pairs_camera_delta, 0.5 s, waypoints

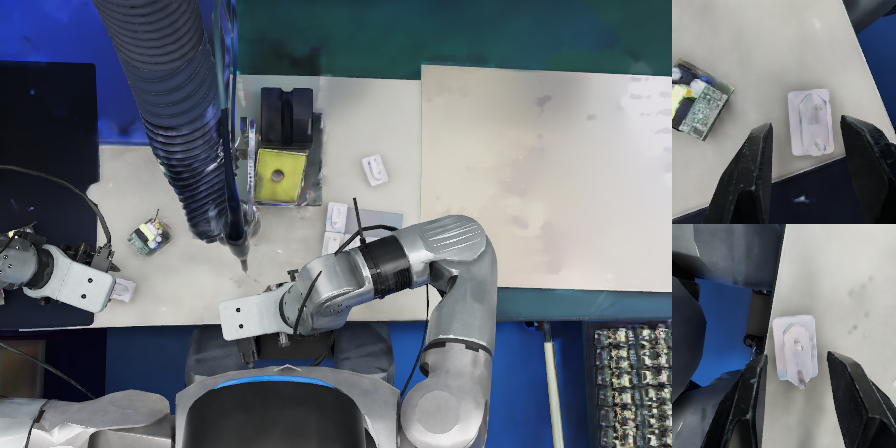R -88 117 810, -40 16 90, -18 -98 9, 32. L -308 81 795, 41 26 87, -33 94 -12, 34. Camera 857, 8 -10 -99

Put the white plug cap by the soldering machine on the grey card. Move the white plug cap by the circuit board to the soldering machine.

R: position x=-4 y=+1 z=+12 rotation rx=+0.1 ry=-0.1 rz=+0.1 grip=+1 | L: position x=+0 y=+6 z=+13 rotation rx=-0.7 ry=-0.5 rz=+0.0 grip=-1
